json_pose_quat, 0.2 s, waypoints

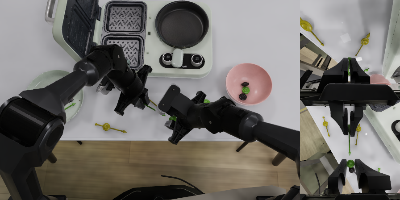R 235 -36 56, 24 41 -88, 86 -52 -1, 20. L 283 49 56, -19 -33 -93, 86 -51 0, 2. Camera 2 -4 857, 34 4 -94, 0 -100 -4
{"right": {"position": [0.235, -0.036, 0.056], "rotation": [0.123, -0.846, -0.475, -0.209], "gripper": 0.020}, "left": {"position": [0.283, 0.049, 0.056], "rotation": [0.096, 0.852, 0.487, -0.166], "gripper": 0.002}}

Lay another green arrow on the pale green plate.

{"right": {"position": [0.250, -0.063, 0.065], "rotation": [0.117, -0.873, -0.437, -0.183], "gripper": 0.013}, "left": {"position": [0.272, 0.086, 0.055], "rotation": [0.094, 0.815, 0.551, -0.154], "gripper": 0.000}}
